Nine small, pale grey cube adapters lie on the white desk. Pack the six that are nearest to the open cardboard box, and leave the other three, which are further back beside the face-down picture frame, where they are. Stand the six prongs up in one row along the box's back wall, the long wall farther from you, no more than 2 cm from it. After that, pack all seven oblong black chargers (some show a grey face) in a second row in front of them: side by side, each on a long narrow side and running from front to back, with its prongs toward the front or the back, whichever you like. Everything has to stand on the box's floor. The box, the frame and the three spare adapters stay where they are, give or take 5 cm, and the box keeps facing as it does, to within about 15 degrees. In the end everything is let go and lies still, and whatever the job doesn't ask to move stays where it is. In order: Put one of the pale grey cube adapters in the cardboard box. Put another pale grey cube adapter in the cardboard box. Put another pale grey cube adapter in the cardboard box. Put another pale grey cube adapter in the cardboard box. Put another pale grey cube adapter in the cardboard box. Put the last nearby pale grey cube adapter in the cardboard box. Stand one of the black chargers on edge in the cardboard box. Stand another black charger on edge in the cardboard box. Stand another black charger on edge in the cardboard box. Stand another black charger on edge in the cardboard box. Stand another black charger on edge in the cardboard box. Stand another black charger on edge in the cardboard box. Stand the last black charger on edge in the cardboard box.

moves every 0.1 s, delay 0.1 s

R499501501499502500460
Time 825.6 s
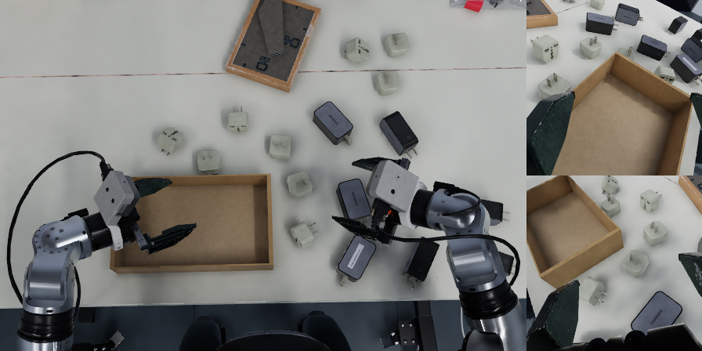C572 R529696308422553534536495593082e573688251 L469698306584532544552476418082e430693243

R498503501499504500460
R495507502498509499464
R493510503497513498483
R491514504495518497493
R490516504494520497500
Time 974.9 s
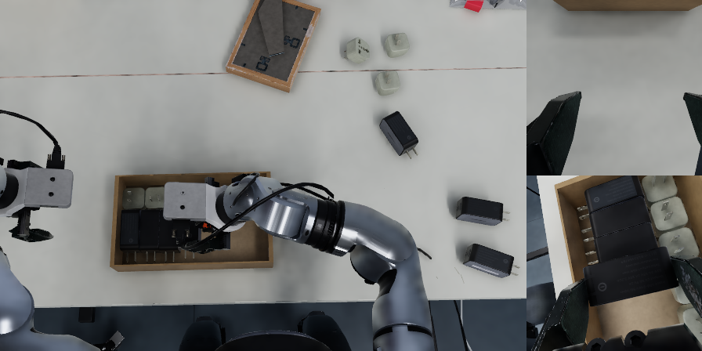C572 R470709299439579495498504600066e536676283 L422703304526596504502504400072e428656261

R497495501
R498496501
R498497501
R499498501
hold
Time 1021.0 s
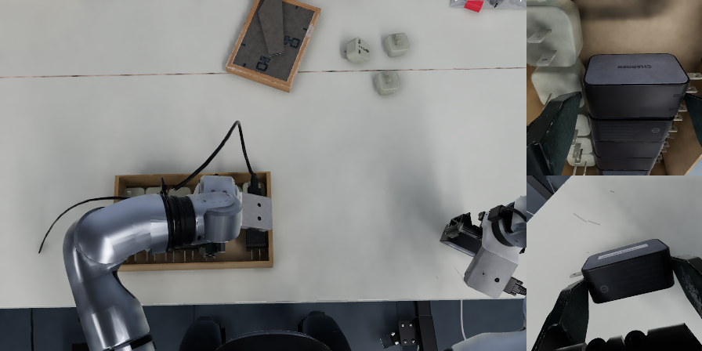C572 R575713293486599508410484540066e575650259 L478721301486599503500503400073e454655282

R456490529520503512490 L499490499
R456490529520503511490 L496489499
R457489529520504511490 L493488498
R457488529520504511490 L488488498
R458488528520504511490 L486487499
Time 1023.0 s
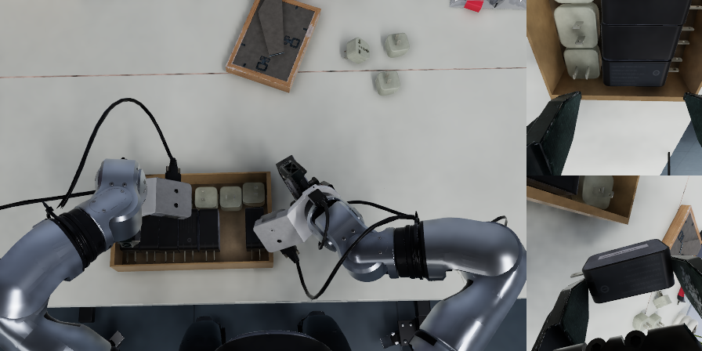C572 R510705312478579557453441565066e560657278 L449708303486599504501504400073e435645266

R476484492483514505490 L477497502500501501500
R476484492483514505490 L477497502
R476484491483513505490 L477497501
R476484491483513505490 L477497501
R476485491483513505490 L477497501
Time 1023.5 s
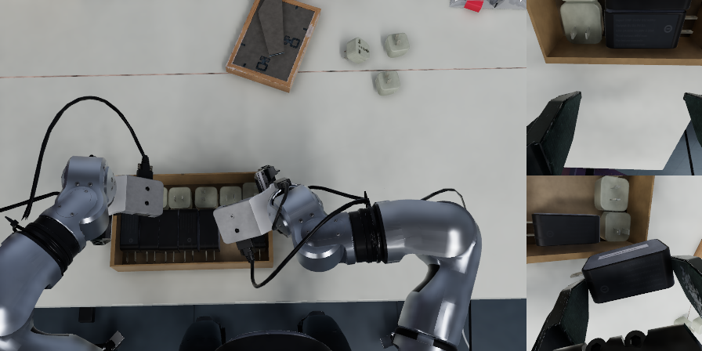C572 R500702307486593535469463587066e548656283 L439707303486599504500504400073e432646261

R475485490483513505490 L478496501
R475485490483514505490 L478496501
R475487490482514505490 L477497501
R475490490482514505490 L477497502
R480500493486510505490 L481498501
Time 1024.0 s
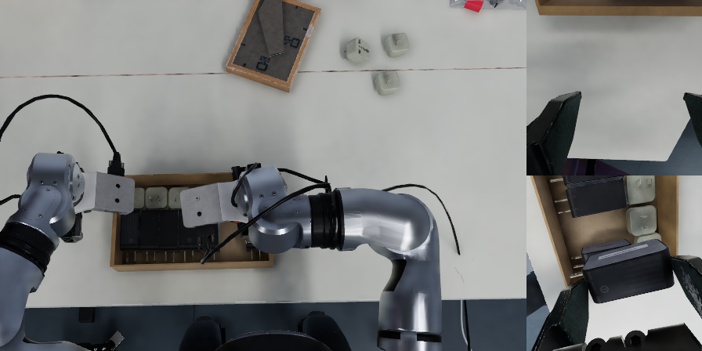C572 R491699301489599509488490599066e536655285 L430705304486599505500505400073e429646258

R485507496491507504490 L486499500
R490510498495505503490 L490500499
R491507499498503503490 L492501498
R493504502500502503490 L493501498
R494503503501500503490 L494501498
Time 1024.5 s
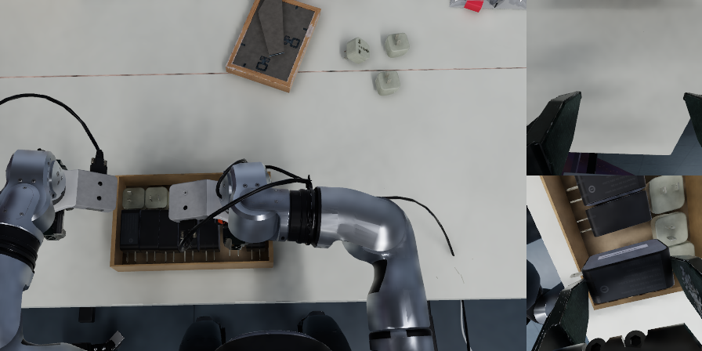C572 R487705299488599496498504600066e530659285 L425704305485599505499505400073e429647258

R495502503502499503490 L494501499
R495503503503499503490 L494501498
R496503503503499502490 L495501498
R495502504503499502490e500499500 L495501498
R495499504504499502490e499496500 L496501498
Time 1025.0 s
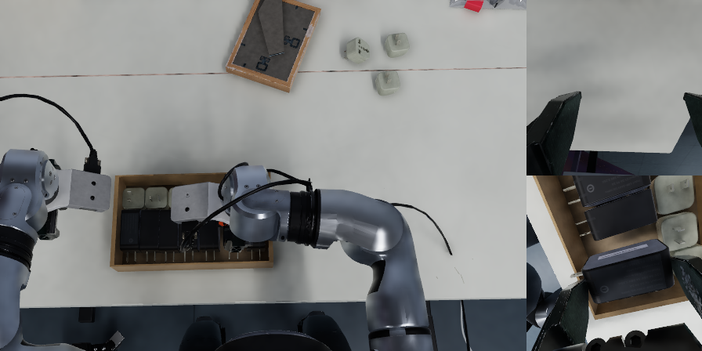C572 R487708299487599495499505600066e530662285 L423703305485599505499505400073e429647257

R496497502 L497501498
R496495502502499502490 L499502498
R496493503502499502490 L499502498
R495493503503499502490 L499502498
R495493503502499502490 L499502498
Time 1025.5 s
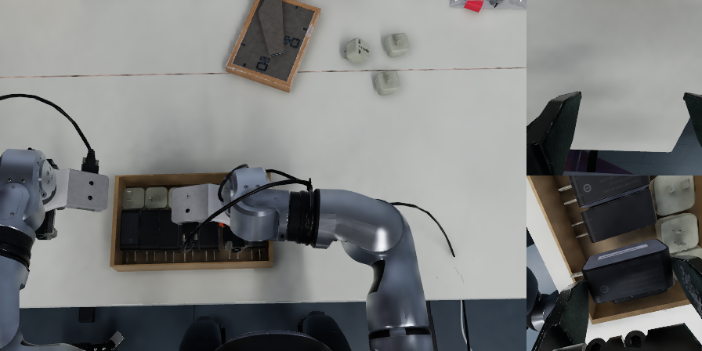C572 R487709299487599496499504600066e530662285 L422703305485599505499505400073e429647257

R496494502 L499502499
R497496501
R498498500
hold
hold
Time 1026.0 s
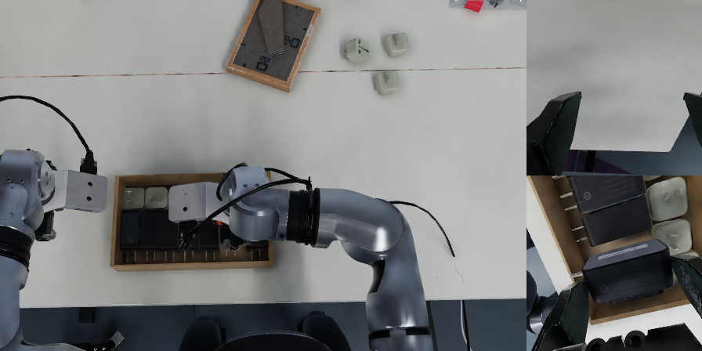C572 R485708299486599497498503600066e530662285 L421704304485599504500504400073e429647257

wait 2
R500507500
R500513500
R500519501
R501519503
R502516503
R502513503
R502511502
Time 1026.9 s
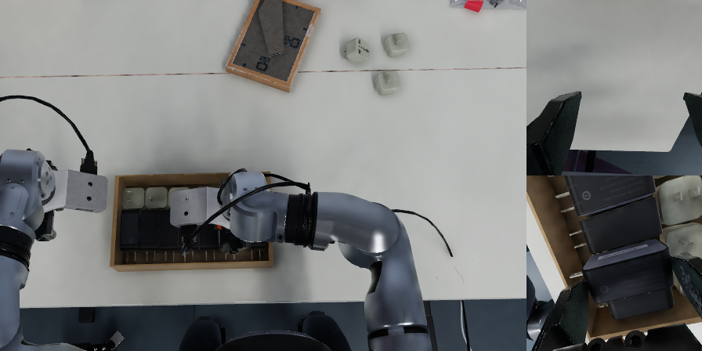C572 R485714299485599496498504600066e530665285 L422704304485599504500504400073e429647258

R501511502
R501511502
R501511502
R502510502
R502507501
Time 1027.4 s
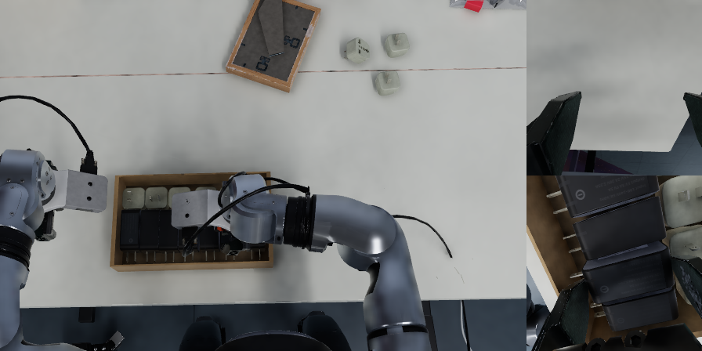C572 R485718299485599496498504600066e530668285 L422704304485599504500504400073e429647258

R502505501
R502503501
R502503501
R502503501
R502503500
R501502500
hold
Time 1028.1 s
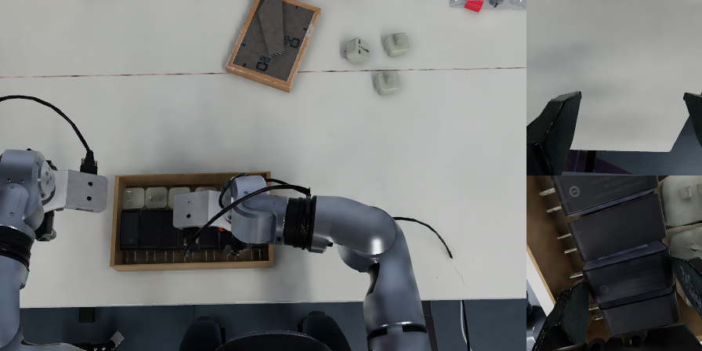C572 R485719299485599497498503600066e530668285 L422704304485599504500504400072e429647258

hold
hold
hold
R500499500500500499514
R500498500500500499507
R501491500
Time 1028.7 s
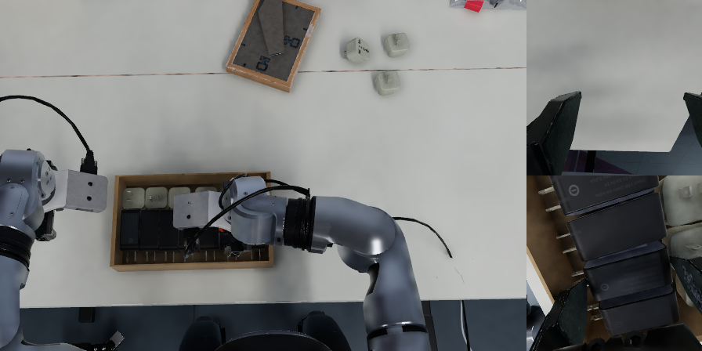C572 R485719299486599497498503600071e530668285 L422704304485599504500504400072e429647258

R502484500
R509475499
R515470497499500501500
R524471497
R528475495
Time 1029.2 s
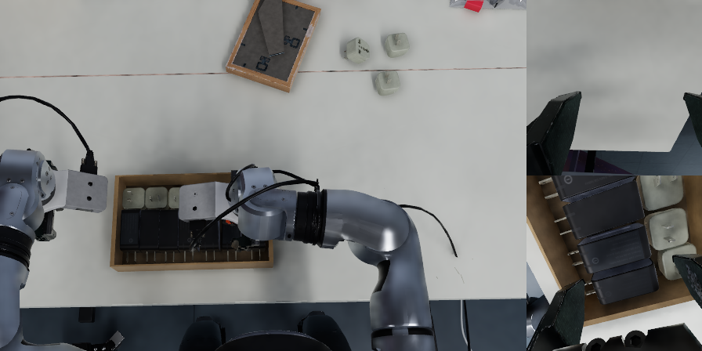C572 R490710301487599500499500600072e534663285 L422704304485599504500504400072e429647258

R531478495
R530478494499499501500
R525481494
R521484495
R510490495
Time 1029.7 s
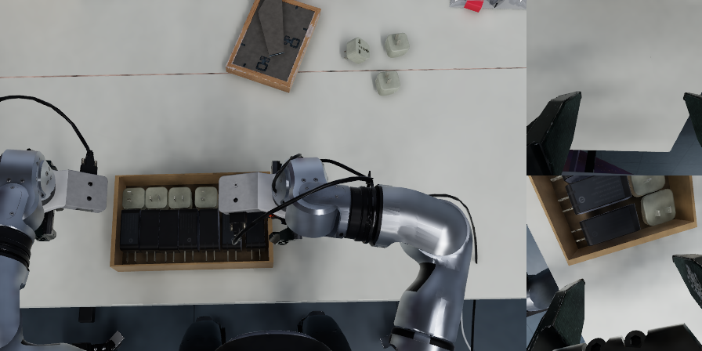C572 R504701301487599500500500600072e547656284 L422704304485599504500504400072e429647258

R503495497
R499499497
R499499498
R499499498
R500499498
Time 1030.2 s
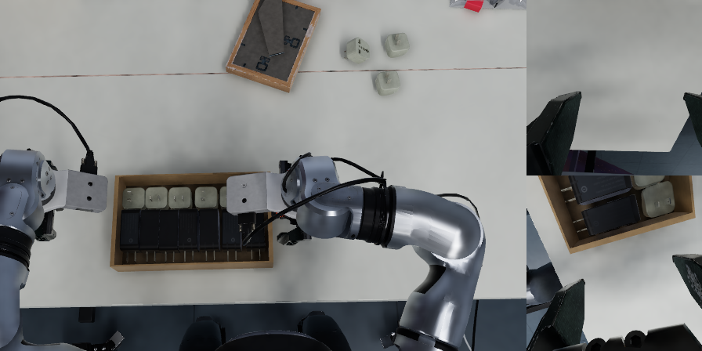C572 R505700301486599500499500600072e550654283 L422704304485599504500504400072e429647258

hold
hold
hold
hold
hold
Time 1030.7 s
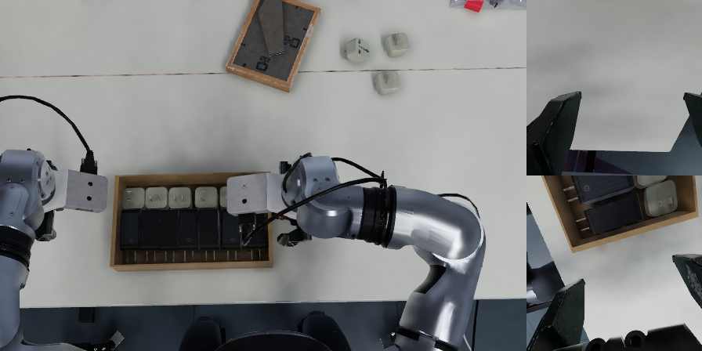C572 R506700300486599499499501600072e550654283 L422704304485599504500504400072e429647258

hold
hold
hold
hold
hold
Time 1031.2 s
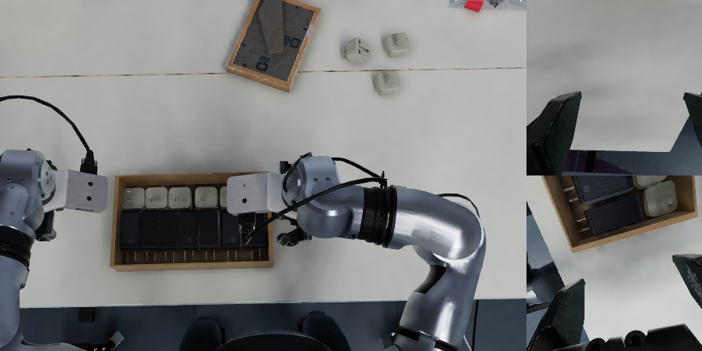C572 R505700300486599499499501600072e550654283 L422704304485599504500504400072e429647258

hold
hold
hold
hold
hold
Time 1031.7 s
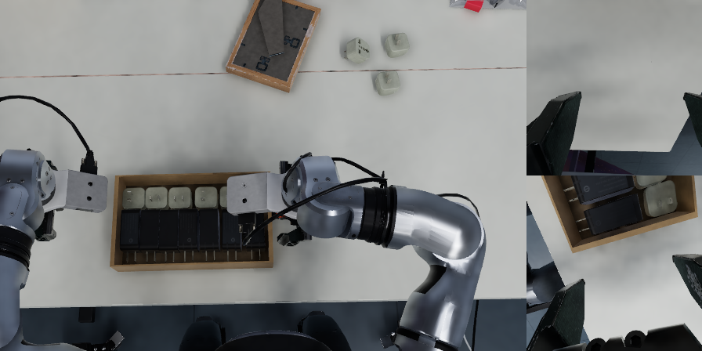C572 R505699300486599499499501600072e550654283 L422704304485599504500504400072e429647258

done
